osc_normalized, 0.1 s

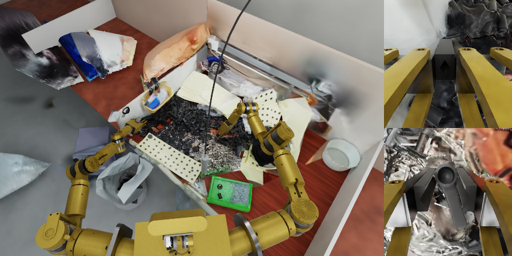R 640 -262 36, 10 24 -97, 53 -83 -15, 26. L 856 239 40, 74 -33 -58, -53 -83 -20, 0. Camera -129 -39 1346, 55 -3 -83, -8 -100 -2

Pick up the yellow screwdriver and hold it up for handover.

[0.000, 0.000, 0.000, -0.007, -0.002, 0.003, 1.00, 0.006, 0.001, -0.022, -0.005, 0.000, 0.003, 1.00]
